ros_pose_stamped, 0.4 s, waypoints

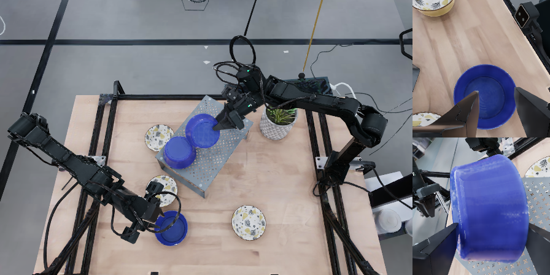R 108 -20 250, -37 83 -42, 76 1 -65, 55. L -187 154 177, -27 -56 -78, -93 37 6, 30. Camera -300 -5 1033, 42 2 -91, 1 -100 -1
right_pose: {position: {x: 0.1079, y: -0.0196, z: 0.2502}, orientation: {x: -0.698, y: -0.474, z: -0.092, w: 0.529}}
right_gripper: {position: 0.0548}
left_pose: {position: {x: -0.1870, y: 0.1543, z: 0.1767}, orientation: {x: 0.538, y: -0.777, z: 0.161, w: 0.286}}
left_gripper: {position: 0.0305}

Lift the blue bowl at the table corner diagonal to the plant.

right_pose: {position: {x: 0.2009, y: -0.0321, z: 0.2258}, orientation: {x: -0.815, y: -0.295, z: 0.081, w: 0.493}}
right_gripper: {position: 0.0139}
left_pose: {position: {x: -0.2293, y: 0.1711, z: 0.1216}, orientation: {x: 0.458, y: -0.880, z: 0.120, w: 0.034}}
left_gripper: {position: 0.0306}
